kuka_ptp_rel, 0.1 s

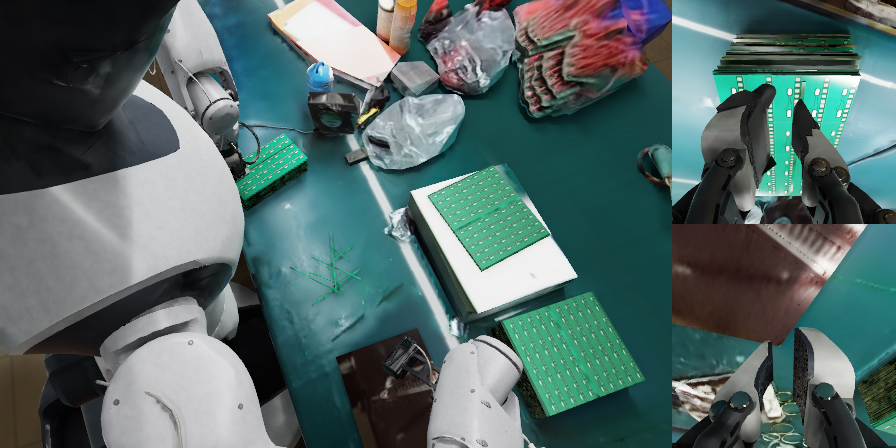R joints -4 -17 -21 -106 -70 -55 32, 321 -355 100, 0 0 -100, 94 34 0, 12. L joints -24 -36 73 -133 115 -40 -13, 172 282 104, 0 2 -100, -21 98 2, 10. Camera 105 -336 968, 22 40 -89, 88 -48 0

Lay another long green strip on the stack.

R: GRIP(10.8)
L: PTP_REL {A1 1.08, A2 -2.23, A3 -2.98, A4 0.59, A5 -6.78, A6 0.24, A7 -3.47}
L: GRIP(10.8)
